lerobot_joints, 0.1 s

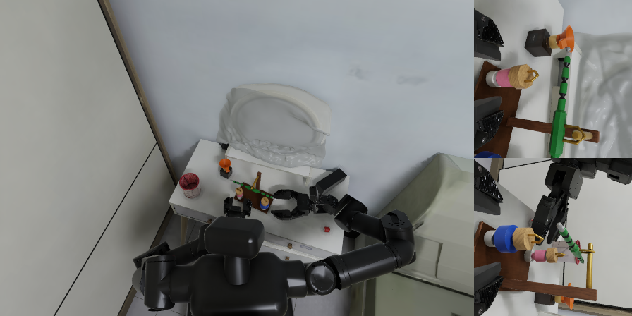R joints 75 -103 -34 -106 -65 -36 40, 363 -159 52, 15 96 -22, 99 -15 1, 62. L joints -22 30 -63 -141 54 32 80, 392 -11 55, 93 -14 -35, -15 -99 0, 47. Camera -157 -5 1175, 57 0 -82, -3 -100 -2
{"right_j1.pos": 74.7, "right_j2.pos": -102.6, "right_j3.pos": -33.9, "right_j4.pos": -106.2, "right_j5.pos": -64.8, "right_j6.pos": -36.2, "right_j7.pos": 40.0, "right_grip.pos": 75, "left_j1.pos": -21.6, "left_j2.pos": 30.2, "left_j3.pos": -62.6, "left_j4.pos": -140.5, "left_j5.pos": 53.9, "left_j6.pos": 31.8, "left_j7.pos": 80.5, "left_grip.pos": 58}

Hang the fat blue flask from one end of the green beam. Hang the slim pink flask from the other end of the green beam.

{"right_j1.pos": 75.8, "right_j2.pos": -104.8, "right_j3.pos": -34.2, "right_j4.pos": -106.4, "right_j5.pos": -64.7, "right_j6.pos": -36.6, "right_j7.pos": 37.5, "right_grip.pos": 75, "left_j1.pos": -22.3, "left_j2.pos": 29.4, "left_j3.pos": -61.7, "left_j4.pos": -138.0, "left_j5.pos": 53.9, "left_j6.pos": 31.4, "left_j7.pos": 78.4, "left_grip.pos": 57}
